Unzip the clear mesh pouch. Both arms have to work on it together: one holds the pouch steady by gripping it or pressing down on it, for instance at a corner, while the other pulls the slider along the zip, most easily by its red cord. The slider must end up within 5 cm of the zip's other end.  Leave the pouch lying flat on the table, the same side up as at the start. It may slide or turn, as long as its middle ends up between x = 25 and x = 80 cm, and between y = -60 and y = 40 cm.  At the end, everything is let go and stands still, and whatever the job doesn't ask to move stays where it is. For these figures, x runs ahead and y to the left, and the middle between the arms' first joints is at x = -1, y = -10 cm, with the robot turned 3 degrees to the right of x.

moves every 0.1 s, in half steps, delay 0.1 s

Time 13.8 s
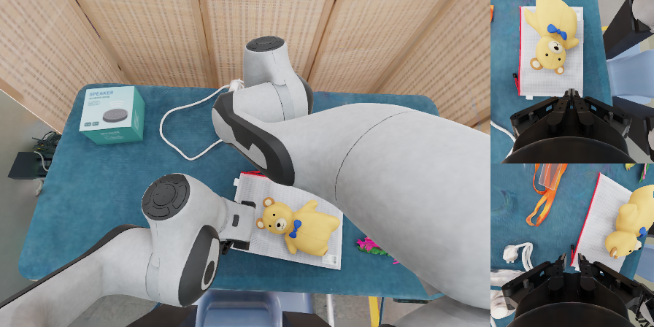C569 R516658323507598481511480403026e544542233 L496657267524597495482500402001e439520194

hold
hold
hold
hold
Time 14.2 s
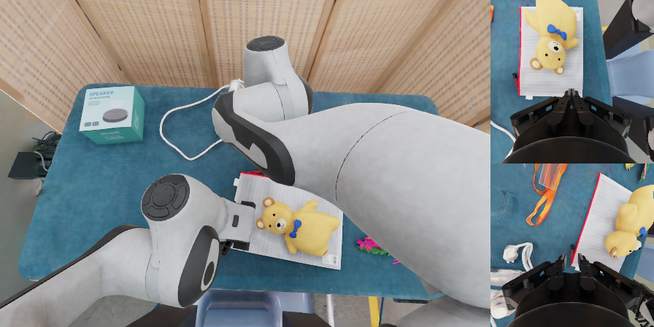C569 R516658323507598481511480403026e544542233 L496657267524597495482500402001e439520194

hold
hold
hold
hold
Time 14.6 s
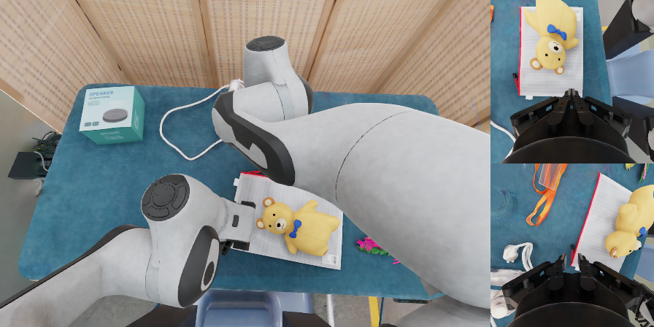C569 R516658323507598481511480403026e544542233 L496657267524597495482500402001e439520194

hold
hold
hold
hold
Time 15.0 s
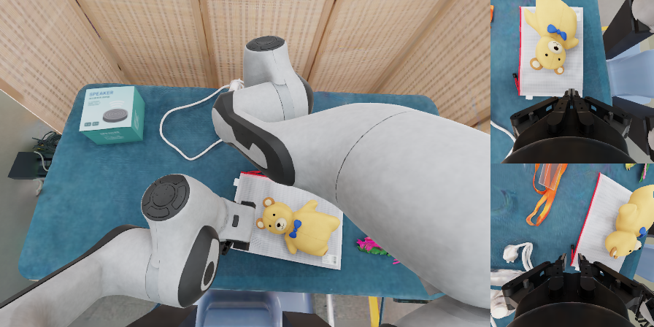C569 R516658323507598481511480403026e544542233 L496657267524597495482500402001e439520194

done
